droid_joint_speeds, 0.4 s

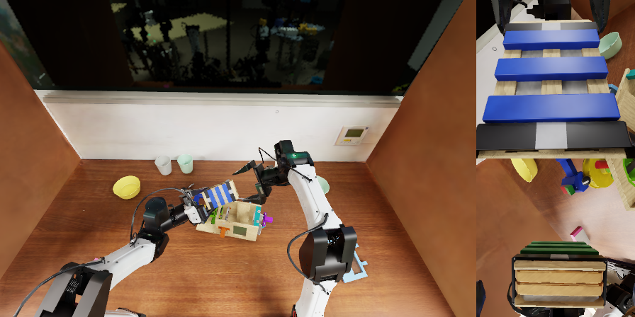R joints 6 108 107 -73 -57 54, 380 -66 286, 7 85 -52, -61 -38 -70, 93. L joints -15 83 35 45 41 47, 358 44 244, 56 -83 -5, -62 -38 -69, 72. Camera -57 -32 886, 69 -3 -73, -1 -100 3

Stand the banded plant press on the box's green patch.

[0.06, -0.01, -0.09, 0.18, -0.01, 0.08, 0.00, 0.00, 0.00, 0.00, 0.00, 0.00, 0.00, 0.36]
